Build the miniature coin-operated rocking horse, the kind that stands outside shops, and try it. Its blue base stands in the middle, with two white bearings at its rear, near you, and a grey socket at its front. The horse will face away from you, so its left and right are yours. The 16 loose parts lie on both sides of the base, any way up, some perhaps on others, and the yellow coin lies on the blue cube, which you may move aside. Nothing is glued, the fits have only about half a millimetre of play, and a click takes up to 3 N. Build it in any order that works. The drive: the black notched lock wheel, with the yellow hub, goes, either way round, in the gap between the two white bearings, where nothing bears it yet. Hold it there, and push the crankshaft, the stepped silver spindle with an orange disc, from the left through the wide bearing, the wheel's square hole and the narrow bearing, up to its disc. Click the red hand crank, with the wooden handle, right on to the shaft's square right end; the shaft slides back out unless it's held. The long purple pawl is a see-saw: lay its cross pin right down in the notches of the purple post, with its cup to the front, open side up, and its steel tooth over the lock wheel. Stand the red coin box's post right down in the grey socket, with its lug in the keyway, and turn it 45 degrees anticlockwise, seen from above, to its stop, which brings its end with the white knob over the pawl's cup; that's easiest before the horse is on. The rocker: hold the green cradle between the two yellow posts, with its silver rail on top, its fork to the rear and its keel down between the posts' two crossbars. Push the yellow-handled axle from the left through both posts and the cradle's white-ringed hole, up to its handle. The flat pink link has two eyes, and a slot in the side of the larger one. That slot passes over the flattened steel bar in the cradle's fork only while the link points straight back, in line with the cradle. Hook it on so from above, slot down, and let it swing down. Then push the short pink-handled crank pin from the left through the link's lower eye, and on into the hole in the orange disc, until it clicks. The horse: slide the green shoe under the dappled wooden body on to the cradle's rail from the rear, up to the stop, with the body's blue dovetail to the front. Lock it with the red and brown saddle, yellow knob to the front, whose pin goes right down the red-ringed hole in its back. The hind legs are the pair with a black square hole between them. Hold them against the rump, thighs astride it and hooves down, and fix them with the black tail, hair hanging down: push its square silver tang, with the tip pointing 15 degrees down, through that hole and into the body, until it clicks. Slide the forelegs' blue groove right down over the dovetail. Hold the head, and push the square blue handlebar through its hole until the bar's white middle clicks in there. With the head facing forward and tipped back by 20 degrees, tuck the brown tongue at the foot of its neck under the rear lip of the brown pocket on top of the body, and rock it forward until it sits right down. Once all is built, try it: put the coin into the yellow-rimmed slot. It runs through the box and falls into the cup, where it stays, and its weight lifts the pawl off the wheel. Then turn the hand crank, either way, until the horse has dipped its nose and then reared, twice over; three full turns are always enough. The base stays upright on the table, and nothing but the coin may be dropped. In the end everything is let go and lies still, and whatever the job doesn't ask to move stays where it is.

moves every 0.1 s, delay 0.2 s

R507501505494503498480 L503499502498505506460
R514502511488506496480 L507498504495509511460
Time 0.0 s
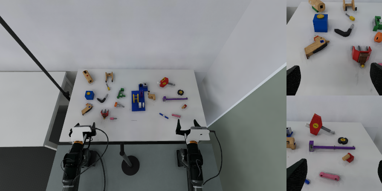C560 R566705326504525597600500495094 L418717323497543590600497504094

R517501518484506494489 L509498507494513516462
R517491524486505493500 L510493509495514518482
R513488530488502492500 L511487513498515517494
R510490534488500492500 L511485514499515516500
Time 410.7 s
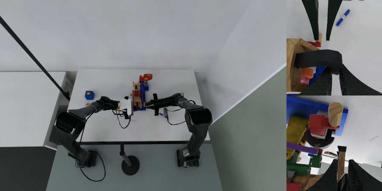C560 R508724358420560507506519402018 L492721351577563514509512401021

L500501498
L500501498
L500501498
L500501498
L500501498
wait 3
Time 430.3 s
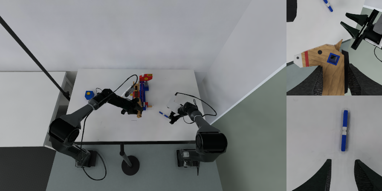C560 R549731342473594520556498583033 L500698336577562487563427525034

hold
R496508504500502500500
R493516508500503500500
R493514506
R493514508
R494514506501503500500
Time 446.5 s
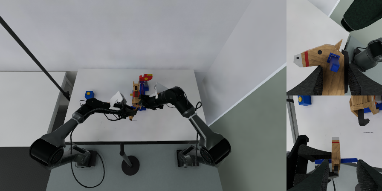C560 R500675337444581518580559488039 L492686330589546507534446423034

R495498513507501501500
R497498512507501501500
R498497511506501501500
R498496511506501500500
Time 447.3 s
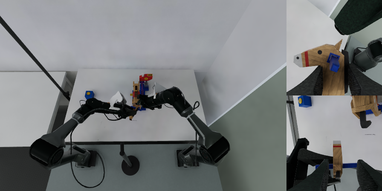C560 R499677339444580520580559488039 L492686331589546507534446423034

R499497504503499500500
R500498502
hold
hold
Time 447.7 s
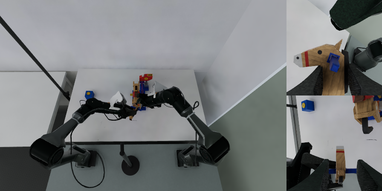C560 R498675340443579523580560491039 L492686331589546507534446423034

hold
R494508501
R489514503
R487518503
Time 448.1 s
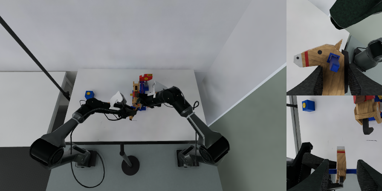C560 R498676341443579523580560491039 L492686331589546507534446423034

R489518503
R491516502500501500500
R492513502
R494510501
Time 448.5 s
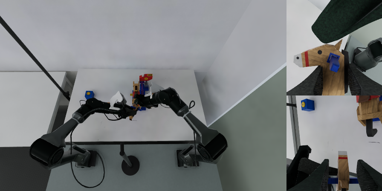C560 R494681342443579523580560492039 L492686331589546507534446423034

R495508501
R496508501
R495509501
R495509501
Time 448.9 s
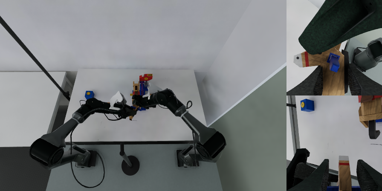C560 R492683342443579523580560492039 L492686331589546507534446423034

R497507501
R499504500
R500502499
R501502498
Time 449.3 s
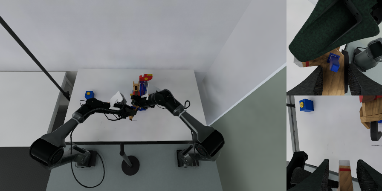C560 R491685343443579523580560492039 L492686331589546507534446423034

R501502498
R501502498
hold
hold
hold
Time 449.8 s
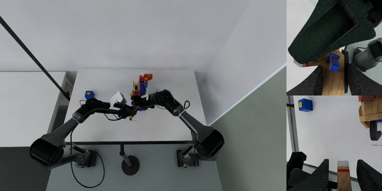C560 R491686343443579523580560491039 L492686331589546507534446423034

R500498500
R500498500
R500498500
R500498500
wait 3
R500499500500500501461
R500499500500500501461
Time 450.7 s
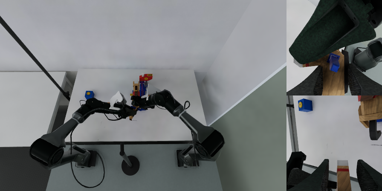C560 R491686343443579523580560491039 L492686331589546507534446423034

R500499500500500500475
R500500500500500500488
R500500500500500500488
R500500500499500500488
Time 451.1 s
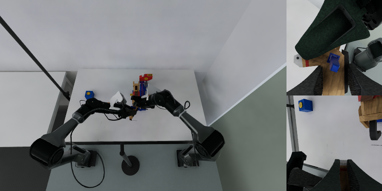C560 R491686343443579523580560491014 L492686331589546507534446423034

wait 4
L500500500500500500520
L500500500500500500520
L500500500500500500517
hold
hold
hold
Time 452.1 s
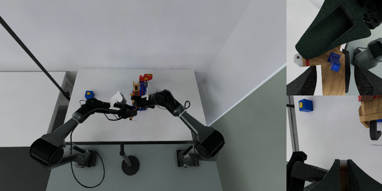C560 R491685343443579523580560491014 L492686331589546507534446423053

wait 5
L493496499
L487493499
L487493498
L487492495
L488491494
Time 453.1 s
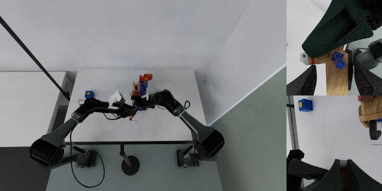C560 R491685343443579523580560491014 L489685332589546508535445424053

L488491494
L490492495
L493493496
L494493496
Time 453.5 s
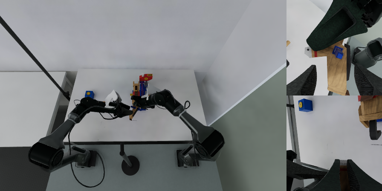C560 R491685343443579523580560491014 L485683331589546508535445424053

L493493496
L492492496
L494493497
L496494497
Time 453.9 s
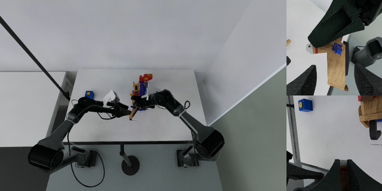C560 R491685343443579523580560491014 L483682331589546508535445424053

L498496497
L499496497
L499496498
L499497498
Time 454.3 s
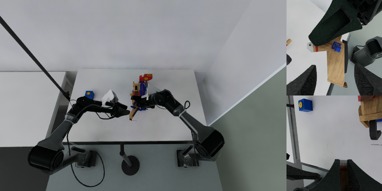C560 R491685343443579523580560491014 L482682331589546507534445424053

L500497498
L500498499
hold
hold
hold
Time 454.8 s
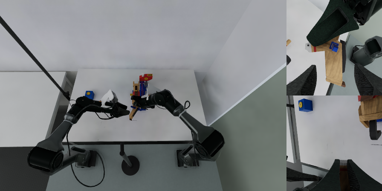C560 R491685343443579523580560491014 L482681330589546507534446423053

R502499510506500495490 L494500507501498500500
R504497519511500490490 L489500515
R506494527516500486490 L480499523504492502500
R507493531518500484490 L474498527506487503500
R507491533518501484490 L472498526507482503500
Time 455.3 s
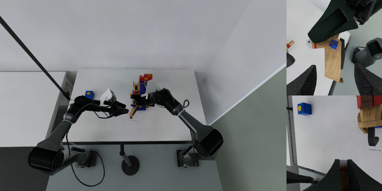C560 R492685347449581529584554496014 L479680334588545511537447424053

R507489535519502485490 L471495524509480503500
R506488537520503485490 L475496518507481502500
R505487539520504484490 L479498515505484502500
R504487541521505484490 L486501511503489502500
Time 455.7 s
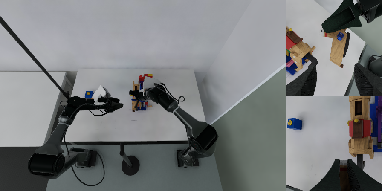C560 R493683358463582544592540504014 L471677340583546531552455427053

R504487542521505484490 L492503508501493501500
R503486542522506485490 L495505506500496501500
R503485542523506485490 L496505506499496501500
R504483539523506485490 L496504506500497501500
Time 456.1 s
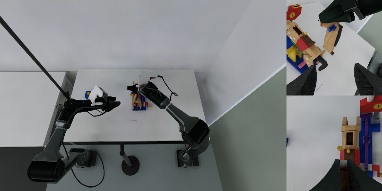C560 R493683370478578559597523506014 L468677342581545538557458429053

R504481537524506485490 L496504506500497501500
R505479526519504489490 L497504504
R507479523520504489490 L498503503
R508477522521505488490 L499502502
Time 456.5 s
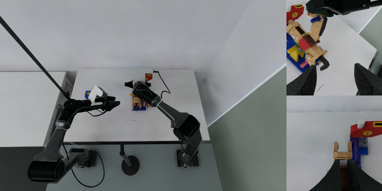C560 R492684381492569572600508503014 L468677342580546539558458431053

R507477518519504490490
R504480515517503491490
R503485513515503492490
R502488513514503492490
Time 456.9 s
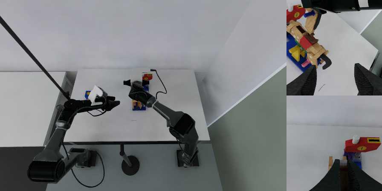C560 R491683385499560580600501501014 L467677343579546540559458431053

R502491514513502492490
R504492512511502493490
R504494511509502494490
R503497509508502494490
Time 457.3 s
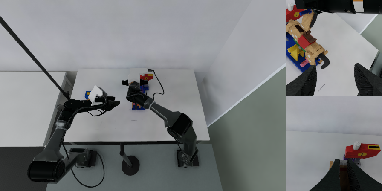C560 R490682387501554584600497500014 L467677343579546540559458431053

R502499509507502495490
R503500508507502495490
R504500508506502495490
R506500507506502495490
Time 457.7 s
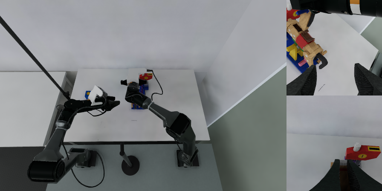C560 R488681387502553585600497500014 L467678343579546540559458431053

R506500507505502494490
R506500507505501494490
R506500507505501494490
R506500507505501494490
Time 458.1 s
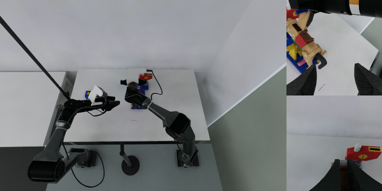C560 R488681387502552585600497499014 L467678343579546540559458431053

R506500507505501494490
R506500507505501494490
R503494503502501497490
R500488499500500500490
R502484503501501498490
R505480508503503496490
R508477515506506493490
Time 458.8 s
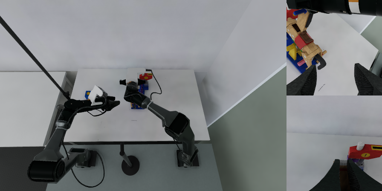C560 R486682387500556583600499501014 L467678343579546540559458431053

R512473519509507491490
R514474518510507491490
R515478515510506493490
R516480511510505494490
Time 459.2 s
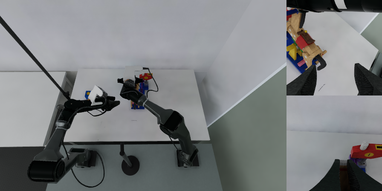C560 R484684391505558582600495497014 L467678343579546540559458431053

R516479508510504495490
R515478506510503496490
R515476505510503496490
R514477505510502497490
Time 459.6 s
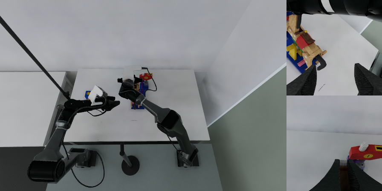C560 R484687393508558581600492495014 L467678343579546540559458431053

R513479506510502497490
R513482506510502496490
R513482506509502496490
R512482505508502496490
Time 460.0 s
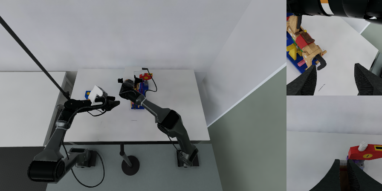C560 R485687393508556582600493495014 L467678343579546540559458431053

R513482504508502496490
R513482504508502496490
R513483504508502496490
R512483505507502495490
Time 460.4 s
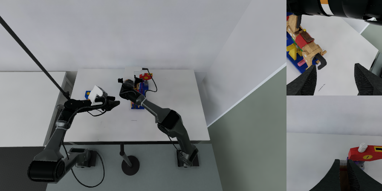C560 R485687393508556583600494495014 L467678343579546540559458431053

R511483505507501495490
R510484504506501495490
R509486503505501497490
R506488502503501499490
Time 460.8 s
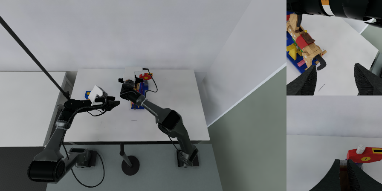C560 R486686394510553584599491494014 L467678343579546540559458431053

R503489500
R501492499
R499493499
R498495500
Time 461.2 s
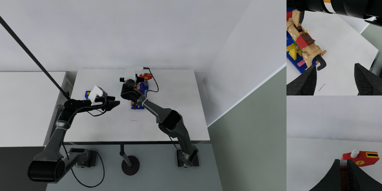C560 R488684394512551585599489493014 L467678343579546540559458431053

R498497500
hold
hold
hold
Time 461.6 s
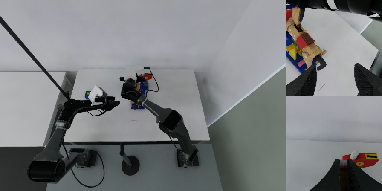C560 R488683394511550586599491493014 L467678343579546540559458431053

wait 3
R500500497501500501490
R502500494502501502490
R502500492503501502490
R501500493503501502490
R499501496
R498502498
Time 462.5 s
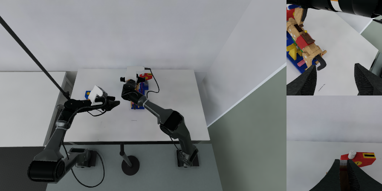C560 R489682393512548587599492491014 L467678343579546540559458431053

R497503499
R497503499
R497502500
R498502500
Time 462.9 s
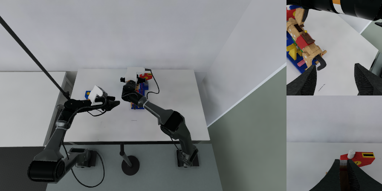C560 R489682392512548587599492490014 L467678343579546540559458431053

hold
hold
hold
hold
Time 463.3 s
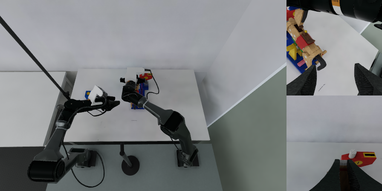C560 R489682392512548587599493491014 L467678343579546540559458431053

R501502501
R501504501
R502506502
R502507502
R503507502
R504507503
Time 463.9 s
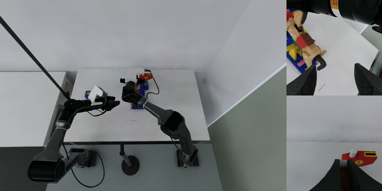C560 R489684392511548587599493492014 L467678343579546540559458431053

R504505503
R504502503
R505501503
R505500503
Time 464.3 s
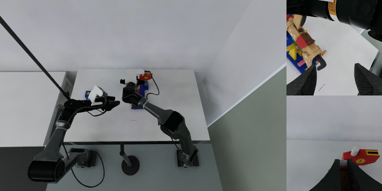C560 R489685392510547587599493492014 L467678343579546540559458431053

R505500503
R505500502
R504500502
R503500501
R502500501
hold
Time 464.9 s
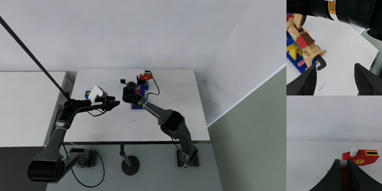C560 R489685393511547587599493491014 L467678343579546540559458431053

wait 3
R499500500
R497501499
R496501499
R494501500
R493502499
R493502499
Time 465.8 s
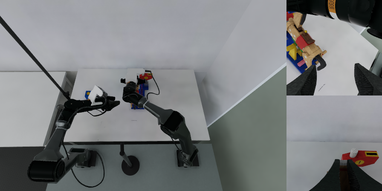C560 R489685393511547588599493491014 L467678343579546540559458431053

R494503498
R494503497
R494504497
R494504497
